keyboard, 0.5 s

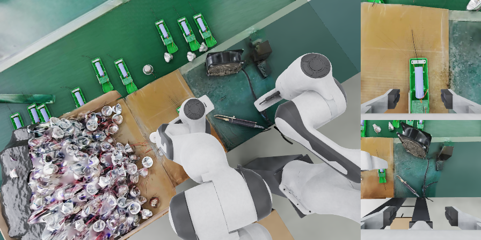R 320 951 226, 1 100 -3, 86 0 50, 78. L 24 1187 194, -4 100 8, 84 -1 55, 67. Camera 1248, -1 99 15, 100 1 0

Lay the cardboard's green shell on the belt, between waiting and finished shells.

L> d2 f2 s4 q1 x1
